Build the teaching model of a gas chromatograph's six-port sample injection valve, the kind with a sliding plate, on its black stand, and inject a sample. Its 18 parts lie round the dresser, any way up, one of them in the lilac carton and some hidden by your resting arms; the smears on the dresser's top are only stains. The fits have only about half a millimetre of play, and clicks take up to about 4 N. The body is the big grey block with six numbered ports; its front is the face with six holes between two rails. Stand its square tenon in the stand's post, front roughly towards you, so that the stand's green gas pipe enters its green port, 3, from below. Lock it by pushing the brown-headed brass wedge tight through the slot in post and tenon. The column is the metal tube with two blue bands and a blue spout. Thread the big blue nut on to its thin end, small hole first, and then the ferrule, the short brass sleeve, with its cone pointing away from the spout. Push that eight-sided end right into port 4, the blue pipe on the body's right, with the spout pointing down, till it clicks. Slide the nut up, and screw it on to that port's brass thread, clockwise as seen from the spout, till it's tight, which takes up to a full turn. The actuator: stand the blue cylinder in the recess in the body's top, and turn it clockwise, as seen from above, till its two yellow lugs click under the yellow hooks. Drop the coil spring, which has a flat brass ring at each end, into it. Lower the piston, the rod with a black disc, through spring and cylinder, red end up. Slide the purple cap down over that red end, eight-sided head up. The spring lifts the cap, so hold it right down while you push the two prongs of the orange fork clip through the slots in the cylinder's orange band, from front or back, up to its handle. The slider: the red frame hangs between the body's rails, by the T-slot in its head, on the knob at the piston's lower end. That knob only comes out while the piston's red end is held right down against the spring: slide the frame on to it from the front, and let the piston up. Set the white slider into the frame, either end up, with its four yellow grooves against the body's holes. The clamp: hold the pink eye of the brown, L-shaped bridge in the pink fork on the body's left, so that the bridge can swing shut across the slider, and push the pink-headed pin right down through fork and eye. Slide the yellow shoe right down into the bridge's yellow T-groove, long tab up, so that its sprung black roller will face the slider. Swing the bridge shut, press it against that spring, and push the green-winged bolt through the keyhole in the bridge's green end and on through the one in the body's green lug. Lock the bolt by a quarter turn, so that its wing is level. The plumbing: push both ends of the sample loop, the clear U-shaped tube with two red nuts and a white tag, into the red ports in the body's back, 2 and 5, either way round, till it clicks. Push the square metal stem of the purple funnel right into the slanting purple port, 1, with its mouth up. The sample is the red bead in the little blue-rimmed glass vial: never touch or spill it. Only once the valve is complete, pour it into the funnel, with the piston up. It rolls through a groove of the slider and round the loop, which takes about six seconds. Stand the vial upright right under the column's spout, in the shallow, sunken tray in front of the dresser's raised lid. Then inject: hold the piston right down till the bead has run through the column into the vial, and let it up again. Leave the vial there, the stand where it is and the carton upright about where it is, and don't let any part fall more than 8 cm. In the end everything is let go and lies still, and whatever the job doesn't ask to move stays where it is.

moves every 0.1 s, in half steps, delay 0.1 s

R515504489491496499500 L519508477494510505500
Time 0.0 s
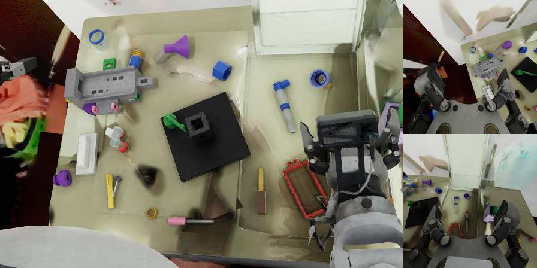C566 R517660315497526597600499504121e515637175 L373654357529557577593502464121e373651239

R530508479481492496500 L539518457487520511500
R533502482485492494500 L536516460489518509500
R533500482485492494500 L538514458489516509500e453490476
R536506477479492495500 L544518450486520512500e438484473
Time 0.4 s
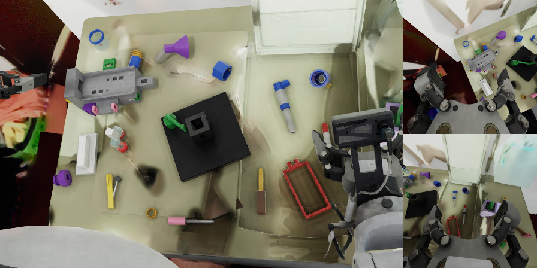C566 R522662311492536593600498509121e520635174 L379657350534564569589503454121e371650237

R530502482484492495500 L534518456487520511500
R530502482485492494500 L536518457487518511500
R536506477480492493500 L542518452486522512500e444478489
R533504482482492494500 L540514458489520509500e433472491
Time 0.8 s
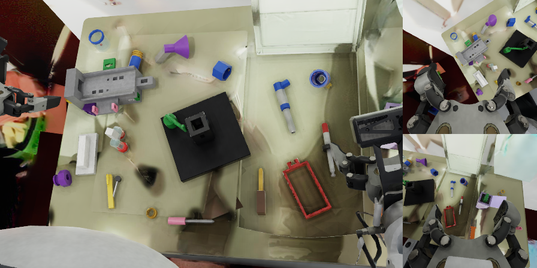C566 R528664307488549586599497515121e526632174 L387661341537573558581505442121e362648233

R533502482484492495500 L534518456487518511500
R535504479480490493500 L544520450485522511500
R533506482483494493500 L538516458489518509500e451474506
R533504482485494494500 L536514460489518509500e440466511
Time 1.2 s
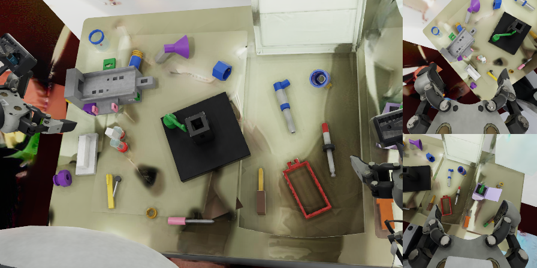C566 R534665302485561578598496522121e534630175 L395664331539580545572503431121e353644233

R532506479482492497500 L536518454486520512500
R535506483484492495500 L535514459489518509500
R521502491491496496500 L522506479495510504500e461472516
R516502492492496497500 L517506483496508505500e452464519
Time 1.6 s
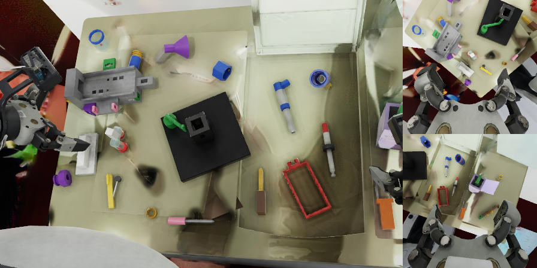C566 R540666299483569570596497527121e540627177 L402667323539586534564501423121e345640236

R514504491491496499500 L514508478494512508500
R519504491492496497500 L519506477494510505500
R513502492492498497500 L515504486496508505500e470472521
R510502493494498498500 L514504488498506503500e461464523
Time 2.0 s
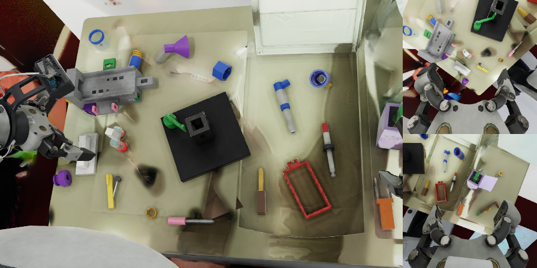C566 R542666297482573565595497530121e544625178 L405669319537588528559500419121e339635239

R508500496496498499500 L507504487498506503500
R511502495496498499500 L509502487496506502500
R511502495496498499500 L510502490496506502500e476472522
R509502494494498498500 L511502491498506503500e468462527
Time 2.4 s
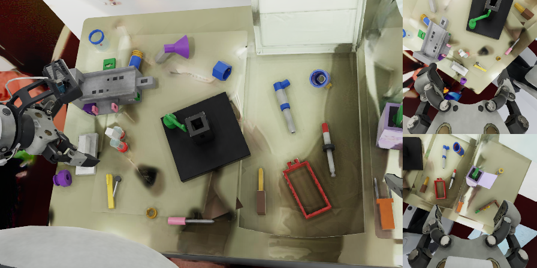C566 R544666296482576563595497531121e546624179 L407670317537590524556499417121e335631242

R505502496 L501504496
hold
hold
hold
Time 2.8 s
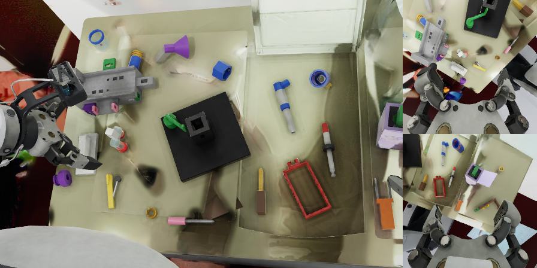C566 R545667295482577561595497532121e547624179 L407670316536590523554500416121e331626246

L491502509504512508460
L480504518510524517460
L472506524514528522460e475458538
L474506523512530524460e473452540
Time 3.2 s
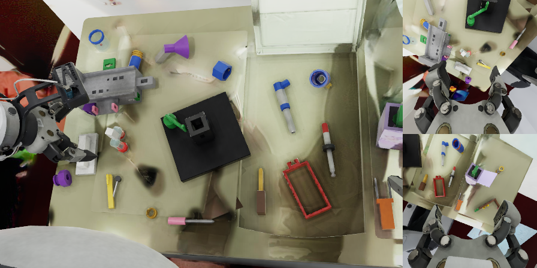C566 R545667295482577561595497532121e547624179 L405671318532592523544507410084e330625248

L469504522512530524460
L472504524511530523472
L474506523511530523487
L475506524512528521500e490470525
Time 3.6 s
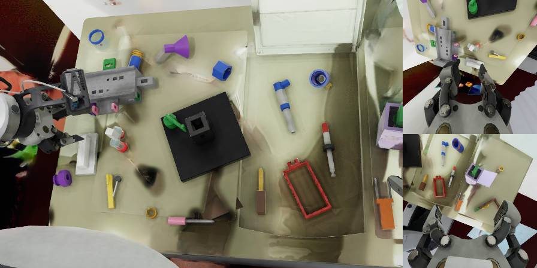C566 R545667295482577561595497532121e547624179 L400672322522594525520521404038e327618255

L474506523512528521500e486464522
L470504525512530524500
L474504523512530524500
L475504521512528521500
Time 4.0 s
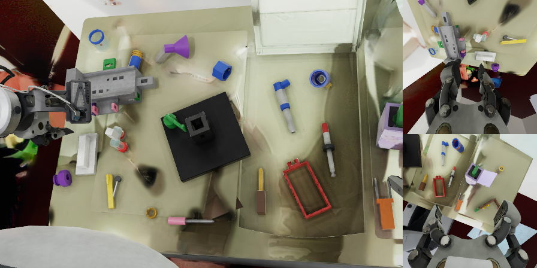C566 R545667295482577561595497532121e547624179 L395673327513595530494531405036e326613258

L475506521512528521500e491472513
L474506523512528521500e489468515
L472504522511530523500
L474506523511530523500
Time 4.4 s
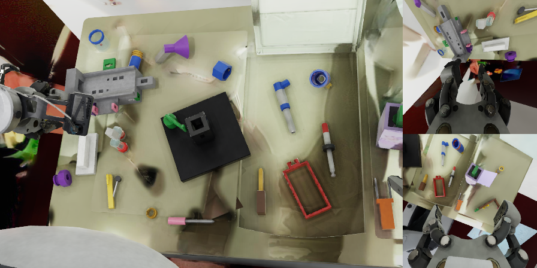C566 R545667295482577561595497532121e547624179 L390674332506593536469536412036e324609260

L476508522512528521500
L478510521512528521500e492472511
L480514520511530523500e493468517
L481514523512530524500
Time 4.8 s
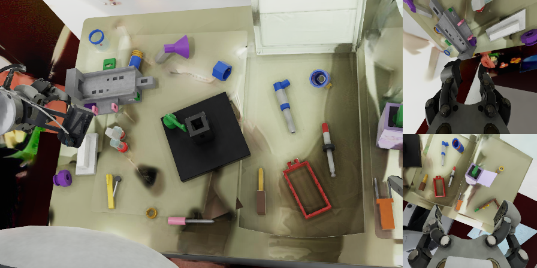C566 R545667295482577561595497532121e547624179 L385676336500590544445537425036e324607262

L488518523512530521500
L489522522512530521500
L490524525512530521500
L494526523509530521500
